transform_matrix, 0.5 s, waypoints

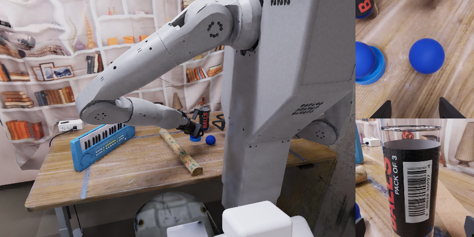R 530 -77 90, 63 77 0, 77 -63 0, 89. L 375 90 98, 41 -65 -64, -84 -54 0, 42. Camera -706 495 678, 89 -24 -40, -26 -97 0
right matrix: -0.002 0.773 0.635 0.530 -0.002 -0.635 0.773 -0.077 1.000 0.000 0.002 0.090; gripper: 0.089
left matrix: 0.341 -0.844 0.414 0.375 -0.540 -0.537 -0.648 0.090 0.769 -0.003 -0.639 0.098; gripper: 0.042

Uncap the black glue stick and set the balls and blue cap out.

right matrix: 0.001 0.773 0.635 0.526 0.000 -0.635 0.773 -0.081 1.000 -0.001 -0.001 0.090; gripper: 0.090
